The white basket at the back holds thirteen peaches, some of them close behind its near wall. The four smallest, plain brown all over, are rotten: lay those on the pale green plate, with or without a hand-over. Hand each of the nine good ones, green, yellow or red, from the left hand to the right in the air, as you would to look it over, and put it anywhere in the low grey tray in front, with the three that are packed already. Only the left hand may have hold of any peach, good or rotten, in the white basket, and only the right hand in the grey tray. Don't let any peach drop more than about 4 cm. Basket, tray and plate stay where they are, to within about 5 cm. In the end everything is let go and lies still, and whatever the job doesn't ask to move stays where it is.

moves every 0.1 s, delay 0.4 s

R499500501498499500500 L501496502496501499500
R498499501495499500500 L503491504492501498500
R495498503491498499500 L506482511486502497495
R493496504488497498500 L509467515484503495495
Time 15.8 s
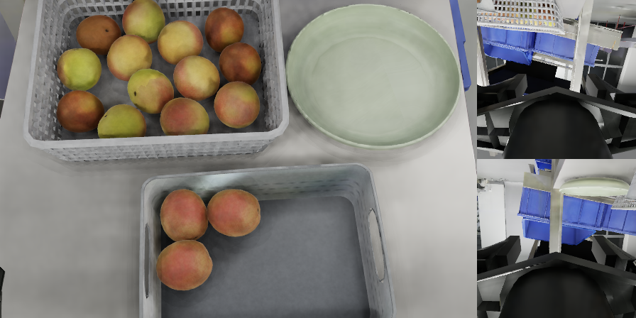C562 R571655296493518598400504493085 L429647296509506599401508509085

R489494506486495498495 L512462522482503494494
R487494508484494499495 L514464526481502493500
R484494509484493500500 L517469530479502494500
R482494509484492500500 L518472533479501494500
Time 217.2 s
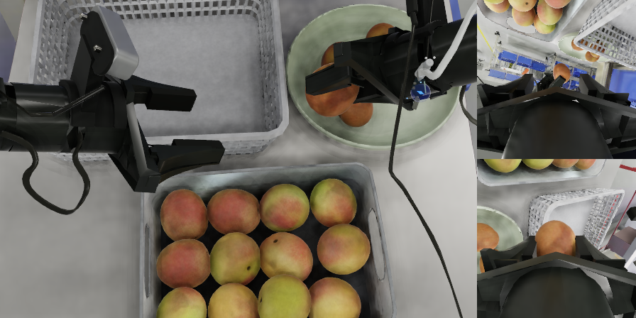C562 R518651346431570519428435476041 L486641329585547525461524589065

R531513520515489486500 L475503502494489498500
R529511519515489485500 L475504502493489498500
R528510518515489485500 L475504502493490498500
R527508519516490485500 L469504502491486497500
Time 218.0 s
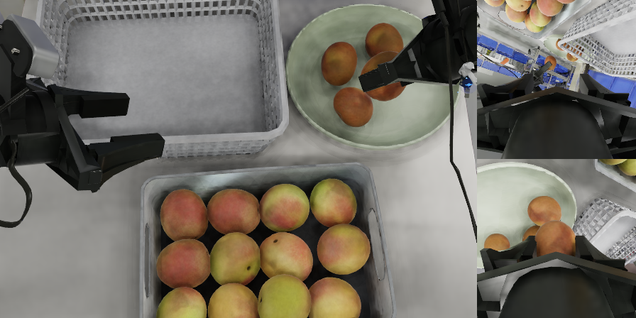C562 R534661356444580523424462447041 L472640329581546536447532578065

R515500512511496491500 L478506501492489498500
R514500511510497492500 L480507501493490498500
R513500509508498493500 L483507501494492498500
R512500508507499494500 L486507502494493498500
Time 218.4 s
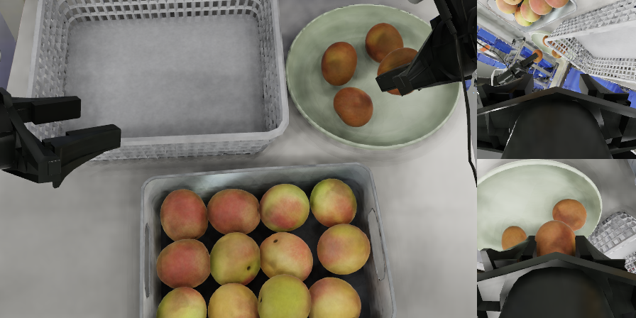C562 R540664360451583527427478435041 L461639329576546546436540566065

R511500507506499495500 L488507502494494498500
R511500507506499495500 L489507502495495499500
R511500507506499495500 L489508502495495499500
R511500507507499495500 L489508502495494499500
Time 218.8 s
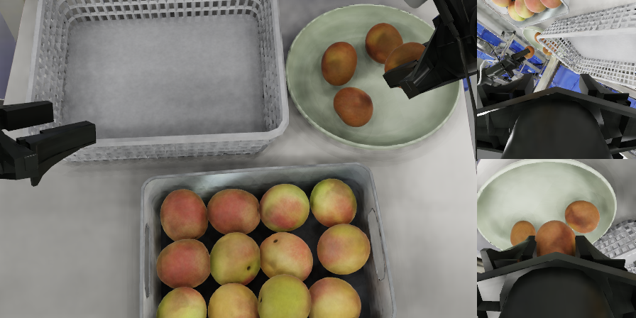C562 R542665363455584532431490429041 L455639329572547552430544556065

R510500506506500496500 L492508502495495499500
R509499505505501497500 L495508502496497499500
R508497505504502498500 L496508502497498499500
R508496504504502498500 L496508502497498500500
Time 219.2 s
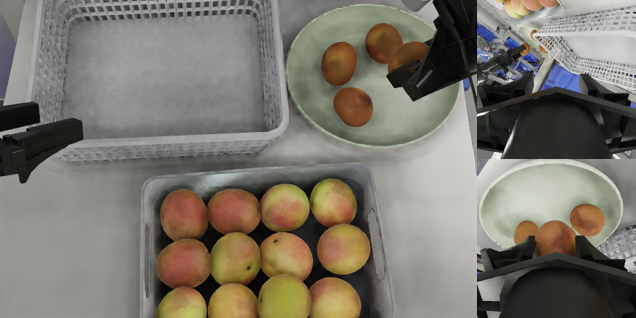C562 R543666364457584533433494426041 L452638329570547554428546552065

R508496504504502498500 L497507502497498500500
R507496504504502498500 L497507503497499500500
R506495504503501498500 L497506503
R504494502 L498505502
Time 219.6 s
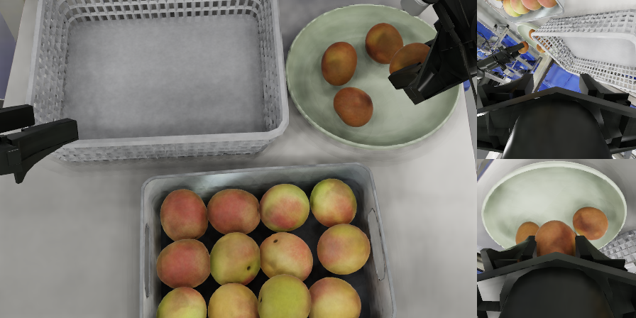C562 R544666364458584534434497425041 L451639328569548555428548550065

R502494501 L498504502
R501495501 L499502502
R500497501 L499501502
hold
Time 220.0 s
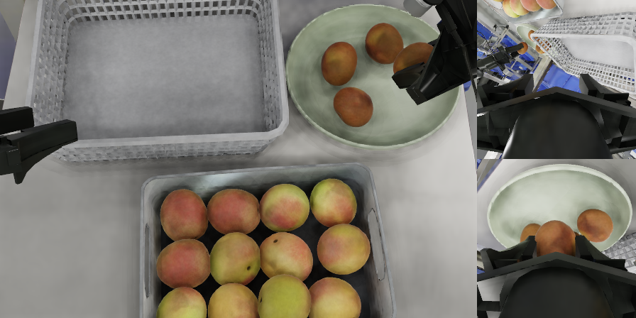C562 R545667365459584536433499426041 L450639328569548554427548549065

hold
hold
hold
hold
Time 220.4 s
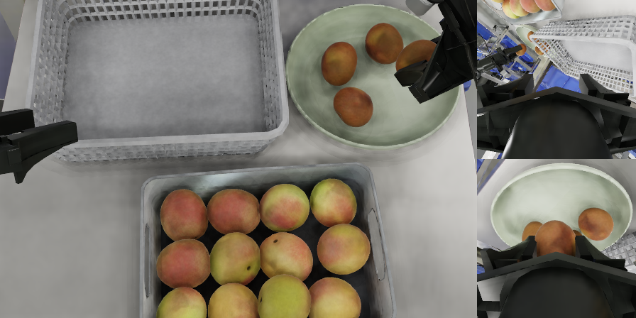C562 R546666365460584536433500426041 L450640329569549554427549548065

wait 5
R500510501
R500519501
R500526501
R499529499
R498526499
R498522498
